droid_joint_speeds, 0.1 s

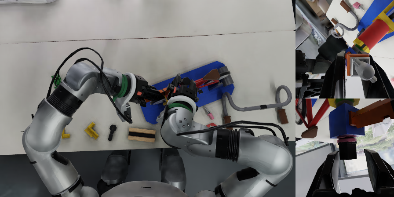R joints -122 -62 94 -38 -26 31 83, 318 -91 242, 76 -17 -63, 36 91 19, 31. L joints -117 49 -96 25 45 -63 25, 282 -26 219, -7 -79 -61, 57 47 -67, 13. Camera 176 -7 862, 15 2 -99, 3 -100 -1

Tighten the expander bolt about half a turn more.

[0.00, 0.01, 0.00, 0.00, 0.00, 0.01, 0.01, 0.61, 0.00, 0.00, 0.00, 0.00, 0.00, 0.00, 0.00, 1.00]
